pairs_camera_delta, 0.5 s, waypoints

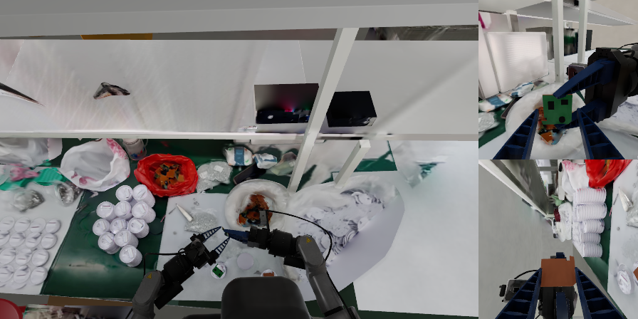R -42 267 1104, -97 -20 12, 1 47 88, 40. L -59 272 1106, 76 -57 30, 65 67 -37, 46. Camera 1299, -1 -47 -88

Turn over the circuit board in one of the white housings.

R: position x=+0 y=+0 z=+1 rotation rx=-0.2 ry=+0.2 rz=-0.1 grip=-11 | L: position x=-13 y=+8 z=-2 rotation rx=-2.0 ry=-1.2 rz=+2.3 grip=+2
